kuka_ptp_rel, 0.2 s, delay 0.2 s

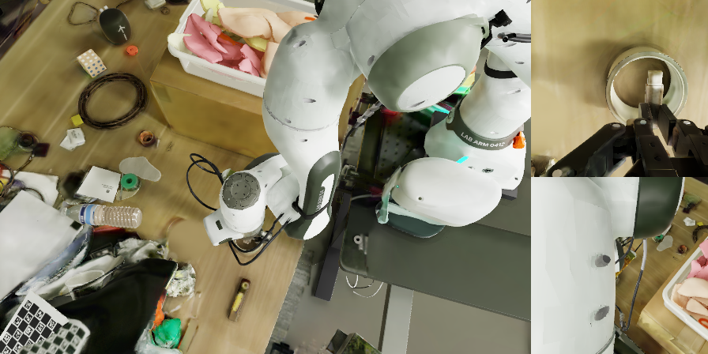R joints 32 54 1 -120 -20 174 -36, 411 311 82, 0 0 -100, -100 2 0, 14. Camera 293 519 1033, 12 -37 -92, -95 -31 0

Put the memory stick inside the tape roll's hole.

PTP_REL {A1 0.07, A2 2.74, A3 -0.26, A4 2.23, A5 -0.04, A6 0.56, A7 -0.03}
GRIP(0.0)
